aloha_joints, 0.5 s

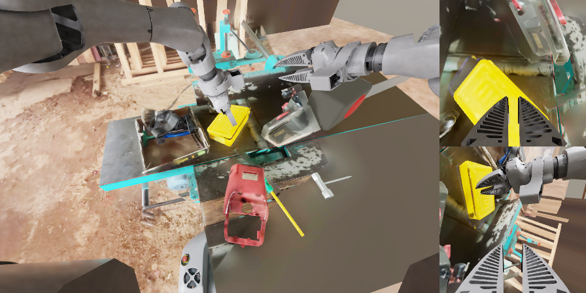R joints -48 -61 7 -116 -25 27 46, 606 -185 276, 68 56 -48, 23 45 86, 37. L joints -43 23 109 -79 -69 47 -30, 578 -31 70, 7 -35 -93, -96 -27 2, 19. Base. Head 0 54. Camera 58 26 599, 59 0 -80, -2 -100 -2
[-0.756, 0.407, 1.909, -1.382, -1.207, 0.823, -0.518, 0.16, -0.841, -1.059, 0.123, -2.021, -0.444, 0.468, 0.807, 0.31, 0.000, 0.000, 0.000, 0.000, 0.950]

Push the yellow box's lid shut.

[-0.750, 0.403, 1.909, -1.375, -1.206, 0.816, -0.516, 0.16, -0.841, -1.059, 0.123, -2.021, -0.444, 0.468, 0.807, 0.31, 0.000, 0.000, 0.002, 0.000, 0.949]
